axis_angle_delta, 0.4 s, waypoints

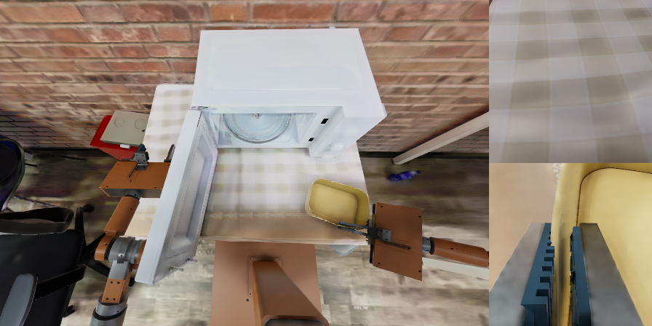R 252 -171 63, 23 87 -44, 97 -20 12, 4. L 464 387 105, 93 0 -37, -1 -100 0, 88. Camera 242 102 603, 34 2 -94, 2 -100 -2

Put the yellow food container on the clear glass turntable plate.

right position: 5.3 6.8 3.1; rotation: -0.02 -0.03 -1.00 16.0; gripper: 0.0
left rotation: 0.42 -0.78 -0.47 0.1
